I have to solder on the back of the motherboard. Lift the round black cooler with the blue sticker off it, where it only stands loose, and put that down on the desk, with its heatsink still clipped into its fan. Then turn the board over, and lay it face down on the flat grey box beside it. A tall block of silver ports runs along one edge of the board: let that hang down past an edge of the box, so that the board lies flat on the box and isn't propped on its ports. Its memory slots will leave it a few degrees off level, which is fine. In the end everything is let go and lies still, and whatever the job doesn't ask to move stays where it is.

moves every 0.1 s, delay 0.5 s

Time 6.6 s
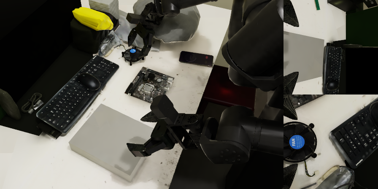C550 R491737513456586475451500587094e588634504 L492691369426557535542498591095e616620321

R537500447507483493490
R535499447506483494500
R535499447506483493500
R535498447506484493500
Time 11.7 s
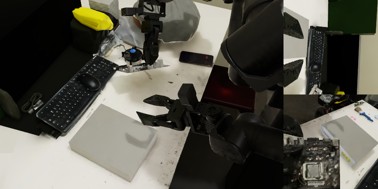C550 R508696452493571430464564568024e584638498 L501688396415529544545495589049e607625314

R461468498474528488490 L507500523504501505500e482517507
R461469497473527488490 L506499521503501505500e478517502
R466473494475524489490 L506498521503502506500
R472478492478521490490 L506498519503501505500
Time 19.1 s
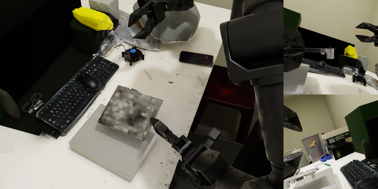C550 R491667465437512423533594489049e598635502 L512710388432498573508599510009e573637302

R501502499 L499519500
R501502500e502495506 L498514501
R501503500e502494507 L498511502
R502504500 L498504501
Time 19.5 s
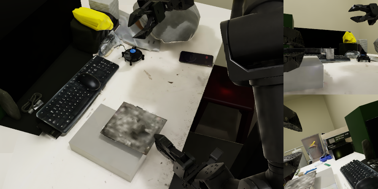C550 R491668464438513423533594489049e599634503 L514721383434502575499600497009e572640307

R502503499 L499500502
R501502499
R501502500
R501502500
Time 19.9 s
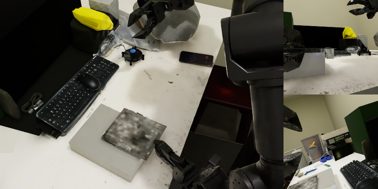C550 R491667464438513423533594489049e599634504 L514727382434502575498600496009e571643312

R501502500
R501502500
R501502500
R501502500
R501502499
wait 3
L499500500500500500531
L499500500500500500531
L500501499500500500526
L501501499500500499511
L500502499
L500503499
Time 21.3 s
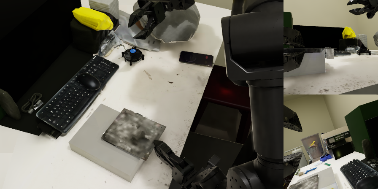C550 R492668464438513423533594489049e599633505 L513727383434501575497600497021e570644313

L501503497
L501503497
L507503490
L513503483
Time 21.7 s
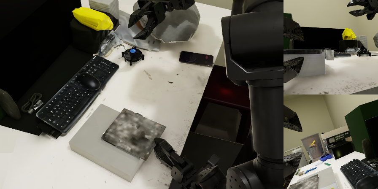C550 R492668464438513423533594490049e599633505 L513726384434499575497600498039e570644313

L520504474
L523504470
L519495476
L512484484
L506480491
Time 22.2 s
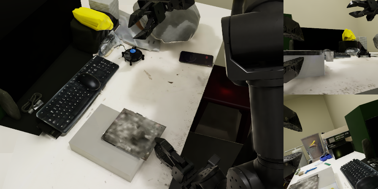C550 R492668464438513423533594490049e599633505 L516726381434499575496600498039e571643312

L504483494
L502492497
L502499497
L501503497
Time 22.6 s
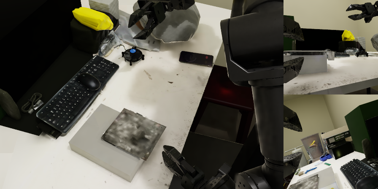C550 R492668464438514423533594490049e599633505 L522721374434500575497600498039e574639306

L501503496
L500503496
L500502497
L500502498
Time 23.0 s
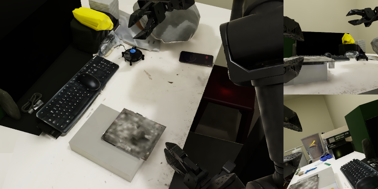C550 R492668464438514423533594490049e599633505 L522718373434500575497600498039e575635302

L500502498
L500502498
L500502498
L501502498
hold
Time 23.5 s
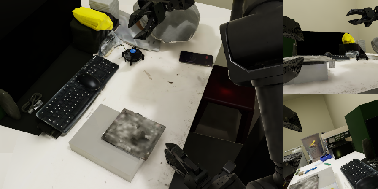C550 R492668464438514423533594490049e599633505 L522718373434500575497600498039e575635301

hold
hold
hold
hold
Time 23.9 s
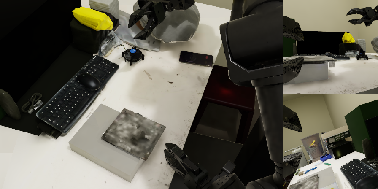C550 R492668464438514423533594490049e599633505 L522718373434500575497600497039e575635301

hold
hold
hold
hold
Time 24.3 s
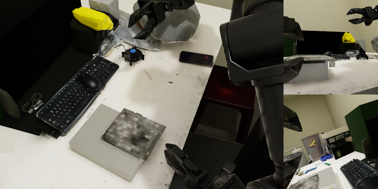C550 R492668464438514423533594490049e599633505 L522718373434501575498600497039e575635301

hold
hold
hold
hold
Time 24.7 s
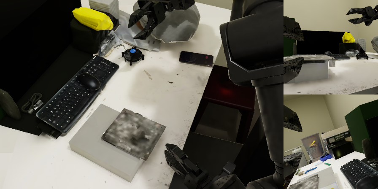C550 R492668464438514423533594490049e599633505 L523718372434501575498600497039e575635301

done
